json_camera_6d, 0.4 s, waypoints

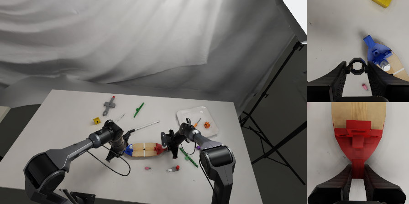R 78 271 941, -39 61 69, -7 -77 63, 18. L -168 257 832, -3 62 78, 53 -66 54, 35. Camera 919, 3 -64 -77
{"right": {"position": [0.078, 0.271, 0.941], "rotation": [-0.917, -0.198, -0.346, -0.073, -0.770, 0.634], "gripper": 0.018}, "left": {"position": [-0.168, 0.257, 0.832], "rotation": [-0.848, -0.431, 0.308, 0.528, -0.656, 0.539], "gripper": 0.035}}

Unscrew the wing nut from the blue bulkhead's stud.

{"right": {"position": [0.078, 0.271, 0.941], "rotation": [-0.917, -0.199, -0.345, -0.072, -0.769, 0.635], "gripper": 0.003}, "left": {"position": [-0.209, 0.303, 0.841], "rotation": [-0.732, -0.545, 0.409, 0.681, -0.559, 0.473], "gripper": 0.023}}
